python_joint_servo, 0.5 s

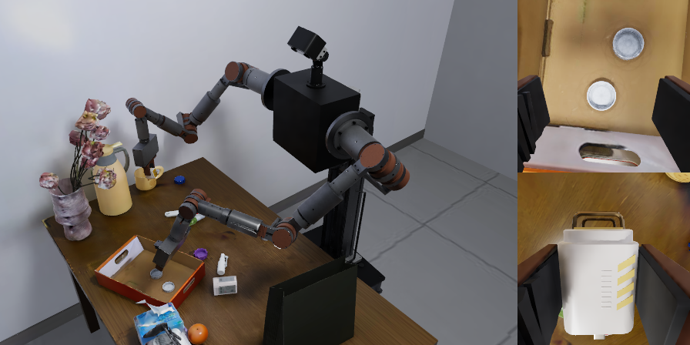R joints -64 64 107 -100 24 132 46, 600 -453 188, 0 3 -100, -71 -70 -2, 34. L joints -135 -98 130 -61 -24 75 2, 740 53 143, 25 -33 -91, -81 -59 -1, 57. Torso joints 552. Base. Head 0 50. Camera 1062 1205 1307, -43 -70 -56, -85 53 0
right.servo_j([-1.112, 1.116, 1.876, -1.749, 0.421, 2.312, 0.808])
right.gripper.move(0.034)
left.servo_j([-2.364, -1.709, 2.272, -1.062, -0.426, 1.316, 0.037])
left.gripper.move(0.057)
torso.move(0.552)
base.move(0.000, 0.000, 0.000)
head.move(0.000, 0.871)

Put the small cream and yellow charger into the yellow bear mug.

right.servo_j([-1.263, 1.044, 2.000, -1.776, 0.447, 2.194, 0.690])
right.gripper.move(0.028)
left.gripper.move(0.056)
base.move(0.000, 0.000, 0.008)
head.move(0.000, 0.870)
